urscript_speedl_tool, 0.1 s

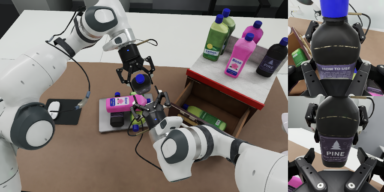R -3 614 485, -32 -7 95, 92 -27 29, 88. L -11 592 490, 37 64 -67, -93 22 -29, 74. Camera 924, -1 80 60, 100 1 0

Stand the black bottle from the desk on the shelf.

speedl(in_tool([-0.006, 0.001, 0.003, 0.02, -0.01, 0.03]), a=5) # right
rq_move(0) # right
speedl(in_tool([0.008, 0.000, -0.002, 0.03, 0.02, 0.00]), a=5) # left
rq_move(105) # left
